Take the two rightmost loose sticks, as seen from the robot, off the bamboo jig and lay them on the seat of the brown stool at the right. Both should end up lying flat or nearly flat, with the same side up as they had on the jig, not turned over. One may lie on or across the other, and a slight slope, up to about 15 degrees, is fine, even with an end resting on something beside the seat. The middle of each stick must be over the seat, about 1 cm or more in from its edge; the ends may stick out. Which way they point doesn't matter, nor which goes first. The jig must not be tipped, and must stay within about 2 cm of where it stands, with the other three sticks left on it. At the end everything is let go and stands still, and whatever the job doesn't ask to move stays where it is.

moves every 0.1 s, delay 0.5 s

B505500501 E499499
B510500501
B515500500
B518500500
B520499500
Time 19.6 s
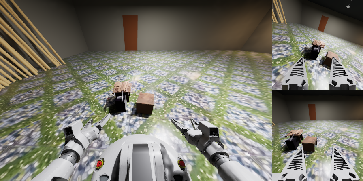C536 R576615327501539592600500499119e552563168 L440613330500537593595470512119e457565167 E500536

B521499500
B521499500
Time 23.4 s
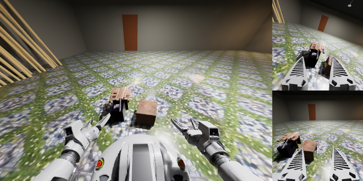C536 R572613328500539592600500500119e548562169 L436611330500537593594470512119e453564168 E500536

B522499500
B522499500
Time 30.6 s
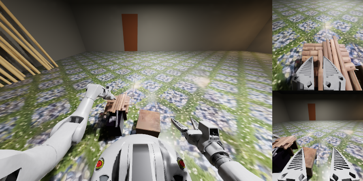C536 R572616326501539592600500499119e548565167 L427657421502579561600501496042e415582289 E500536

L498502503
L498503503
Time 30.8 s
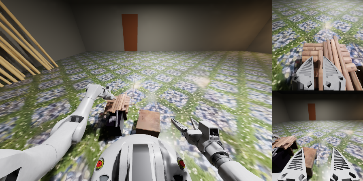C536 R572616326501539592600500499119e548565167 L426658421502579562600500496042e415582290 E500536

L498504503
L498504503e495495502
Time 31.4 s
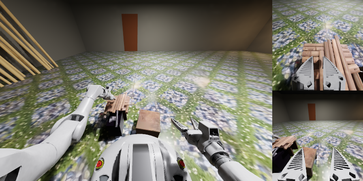C536 R572616326501539592600500499119e548565167 L425660423502579562600500496042e414580291 E500536

L499503502
L500503501
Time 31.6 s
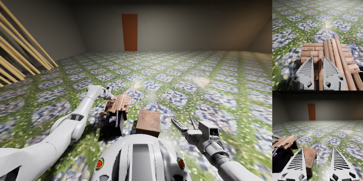C536 R572616326501539592600500499119e548565167 L425660423502579561600500496042e414579292 E500536

L500505502
L500506502
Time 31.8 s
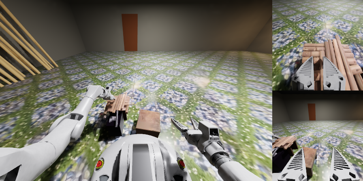C536 R572616326501539592600500499119e548565167 L424661424502579561600501496042e414579292 E500536

L500505501
L501505500
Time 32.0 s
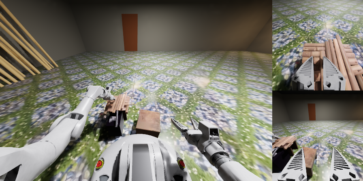C536 R572616326501539592600500499119e548565167 L424662424502579562600501496042e414579292 E500536

L501505500
L500500500
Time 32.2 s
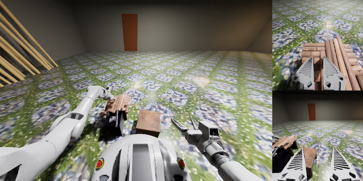C536 R572616326501539592600500499119e548565167 L424663424502579562600501496042e414578293 E500536

L500500500
hold
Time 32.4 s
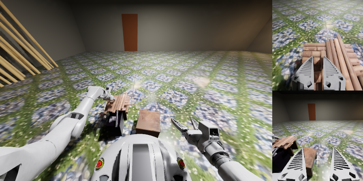C536 R572616326501539592600500499119e548565167 L423663425502579562600501496042e414578293 E500536

L500502499
L501502499
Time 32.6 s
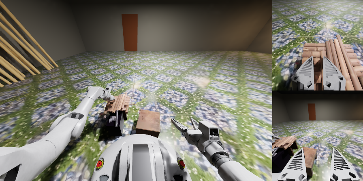C536 R572616326501539592600500499119e548565167 L423664425502578562600501496042e414578293 E500536

L501502499
L501503499
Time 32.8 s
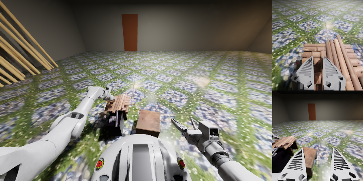C536 R572616326501539592600500499119e548565167 L423663426502578562600501496042e414578293 E500536

L500504500
L500504502
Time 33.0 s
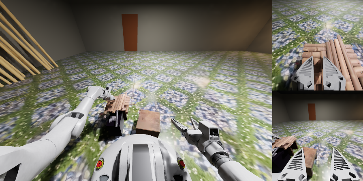C536 R572616326501539592600500499119e548565167 L423663426502578562600501496042e414578293 E500536

L500503504
L500502504
L500502503
L500498502
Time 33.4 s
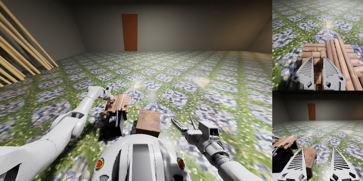C536 R572616326501539592600500499119e548565167 L423664426502579562600501496042e414577294 E500536

L500494501
L505487500
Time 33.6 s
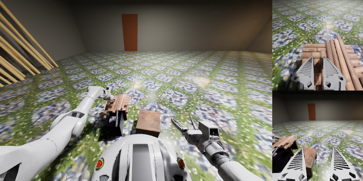C536 R572616326501539592600500499119e548565167 L423664427502578562600500496042e414577295 E500536

L508480501
L528485500
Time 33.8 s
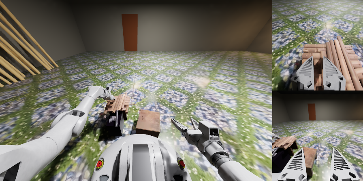C536 R572616326501539592600500499119e548565167 L423664427502579562600500496042e415576295 E500536

L546493499
L564500497500501498500
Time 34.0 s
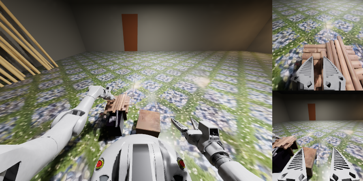C536 R572616326501539592600500499119e548565167 L423663427502579561600500496042e415576296 E500536

L569502497
L563503497500502498500
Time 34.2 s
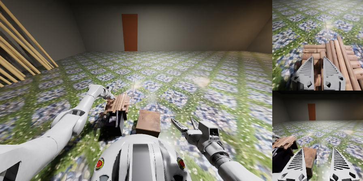C536 R572616326501539592600500499119e548565167 L425659427502579562600501496042e415576296 E500536

L554502497
L537501498
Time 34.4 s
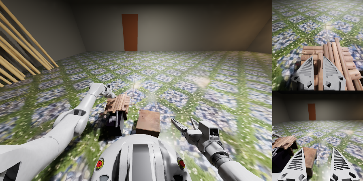C536 R572616326501539592600500499119e548565167 L432658428501579562600502497042e419578296 E500536

L527501499
L512501500
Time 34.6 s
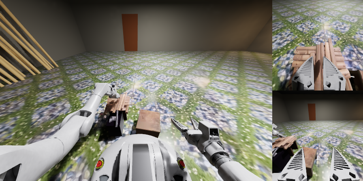C536 R572616326501539592600500499119e548565167 L445658427502579562600501496042e425580297 E500536

L504501501
hold
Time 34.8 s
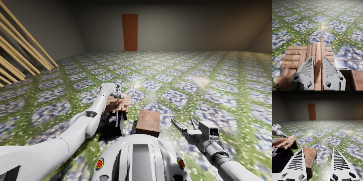C536 R572616326501539592600500499119e548565167 L456658427503579562600500495042e430582297 E500536

L499499502
L499499502
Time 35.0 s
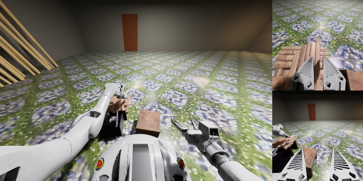C536 R572616326501539592600500499119e548565167 L462658426504579562600500494042e433582298 E500536

L499499502
hold
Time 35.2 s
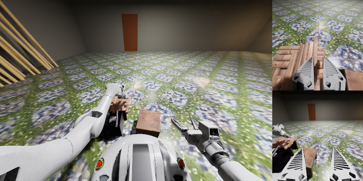C536 R572616326501539592600500499119e548565167 L463659426504579561600499494042e434583298 E500536

hold
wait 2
L500504505
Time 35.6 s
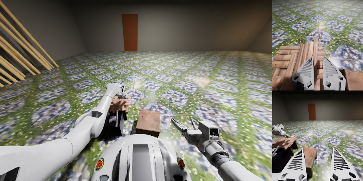C536 R572616326501539592600500499119e548565167 L463659426504579562600499495042e434583298 E500536

L500508510500499501500
L502508512
L504506513
L503505508
L502505503
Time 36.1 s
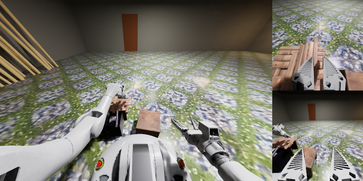C536 R572616326501539592600500499119e548565167 L462659427503579562600500495042e434582299 E500536

L503506500
L504505500
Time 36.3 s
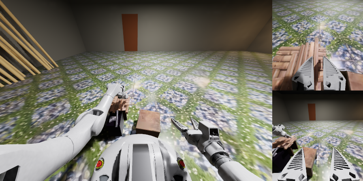C536 R572616326501539592600500499119e548565167 L462661429502579562600501496042e435580301 E500536

L508503500
L511502499
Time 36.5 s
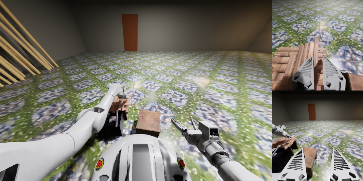C536 R572616326501539592600500499119e548565167 L462662431502579562600501496042e436578302 E500536

L513502498
L512502498
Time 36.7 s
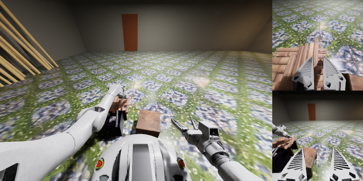C536 R572616326501539592600500499119e548565167 L462663431502578562600501496042e436577302 E500536

L509500498
L505498498
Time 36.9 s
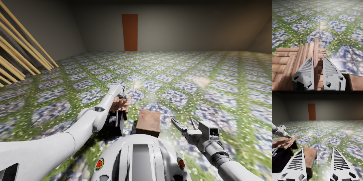C536 R572616326501539592600500499119e548565167 L463664432502578562600501496042e437577303 E500536

L502495498
L501493498
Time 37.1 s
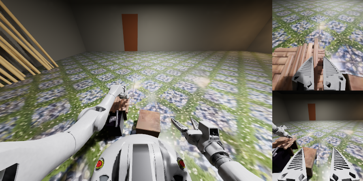C536 R572616326501539592600500499119e548565167 L465664432502578562600501496042e438577303 E500536

L492496498
L483500499
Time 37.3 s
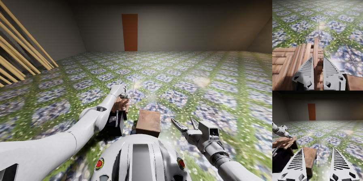C536 R572616326501539592600500499119e548565167 L467664432502578562600501496042e438577303 E500536

L486507498
L494510498
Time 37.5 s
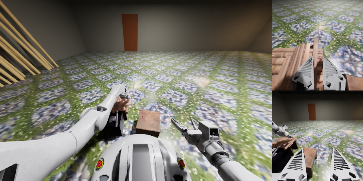C536 R572616326501539592600500499119e548565167 L467662432502578562600501496042e439577303 E500536

L499511498
L500510499
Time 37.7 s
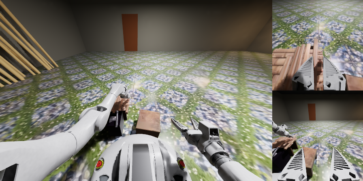C536 R572616326501539592600500499119e548565167 L466660432502578563600501496042e438577303 E500536

L501508499
L500506499
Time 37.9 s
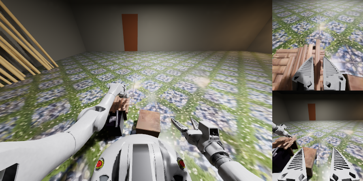C536 R572616326501539592600500499119e548565167 L463661432501578562600502496042e436577303 E500536

L501503500
L501502500
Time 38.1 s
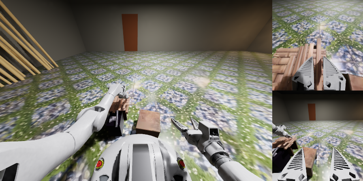C536 R572616326501539592600500499119e548565167 L462663432502578562600501496042e436577303 E500536

hold
hold
